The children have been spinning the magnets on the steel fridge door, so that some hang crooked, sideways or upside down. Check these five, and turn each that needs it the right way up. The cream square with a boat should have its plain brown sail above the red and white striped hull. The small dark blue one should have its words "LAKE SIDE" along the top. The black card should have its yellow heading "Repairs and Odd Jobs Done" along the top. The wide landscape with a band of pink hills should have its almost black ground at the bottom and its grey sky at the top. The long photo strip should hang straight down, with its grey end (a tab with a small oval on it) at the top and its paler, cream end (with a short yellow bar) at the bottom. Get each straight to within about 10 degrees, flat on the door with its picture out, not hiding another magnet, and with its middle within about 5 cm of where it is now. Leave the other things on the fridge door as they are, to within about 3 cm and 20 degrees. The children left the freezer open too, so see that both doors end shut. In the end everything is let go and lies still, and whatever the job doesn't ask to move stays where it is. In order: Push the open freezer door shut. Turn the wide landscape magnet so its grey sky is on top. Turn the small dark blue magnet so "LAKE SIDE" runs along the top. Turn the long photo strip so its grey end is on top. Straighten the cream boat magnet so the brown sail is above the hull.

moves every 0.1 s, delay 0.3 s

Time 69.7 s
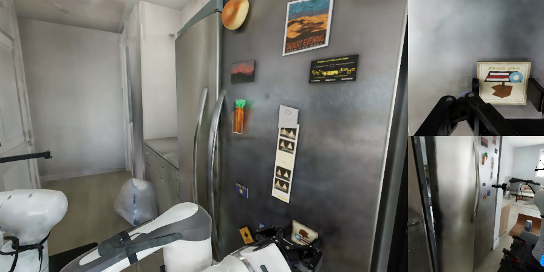C509 R566575359582500558442500582060e403578303

R472495484500500500513
R464491482
R461485484e460485486
R460482486e460481487
R462479489
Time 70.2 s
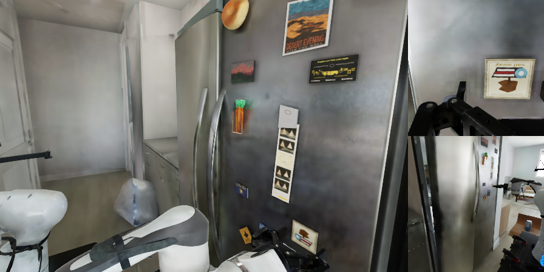C509 R564575353582500557443500582088e400577302

R464478491
R473485498
R481493503
R488499507
R492502509
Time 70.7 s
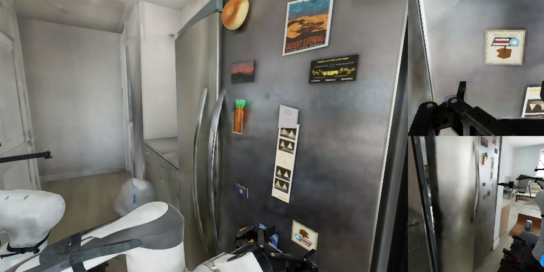C509 R553567345582499557443500582088e389573298

R494502508
R494502507
R495502504
R496502502
R497502499
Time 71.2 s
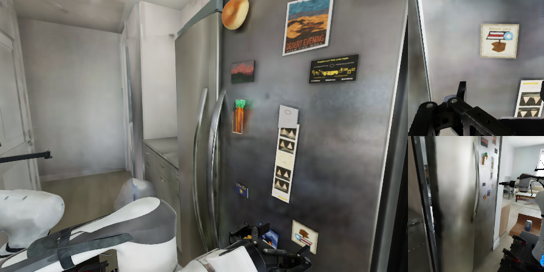C509 R551566346582500557443501582088e386571298

R498501499
R500501499
hold
R502501500
hold
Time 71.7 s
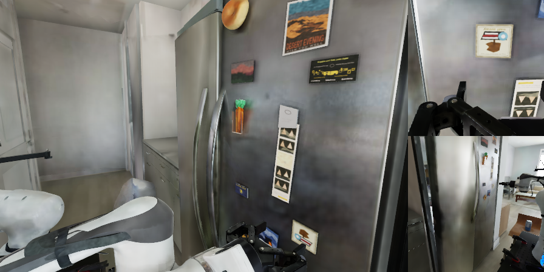C509 R549566346582500558442500582088e385571297

hold
hold
hold
hold
hold
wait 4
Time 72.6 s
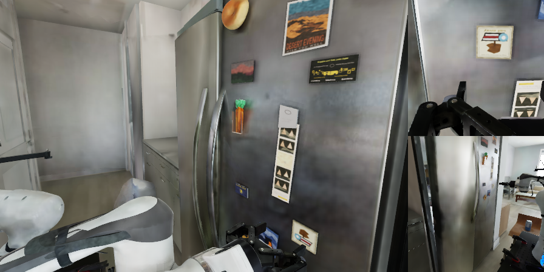C509 R549566346582501558442500582088e384571297

hold
hold
hold
hold
hold
hold
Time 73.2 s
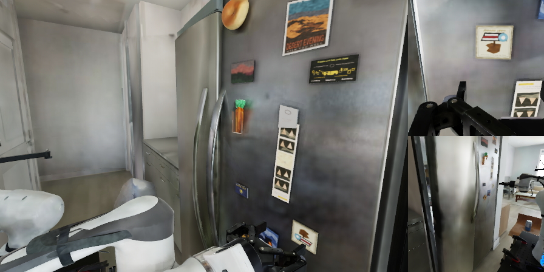C509 R549566347582501558442500582088e385571297

hold
hold
hold
hold
hold
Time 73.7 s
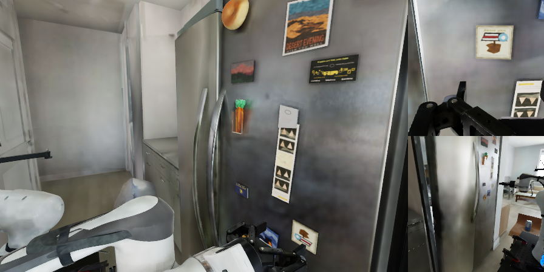C509 R549566347582501557443500582088e385571297

done
